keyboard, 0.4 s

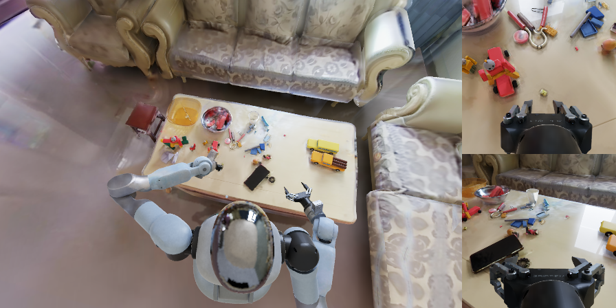R 349 1041 242, -21 56 80, 97 1 25, 103. L -80 1128 391, 22 92 33, 84 0 -54, 41. Camera 1186, 0 92 38, 100 0 0

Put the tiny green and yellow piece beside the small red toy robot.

L> d8 f3 w5 k1 x1
